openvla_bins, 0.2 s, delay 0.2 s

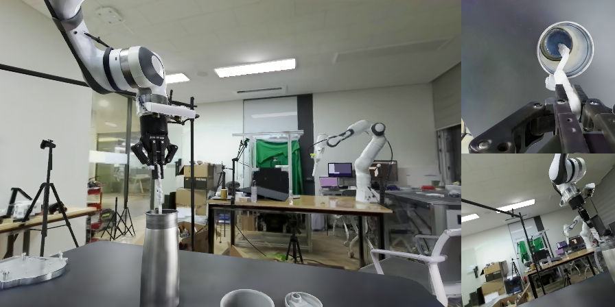R -201 59 621, 12 99 -13, -71 -1 -71, 13. Camera 333, 0 -100 8

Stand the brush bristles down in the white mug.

130 94 130 129 127 132 1
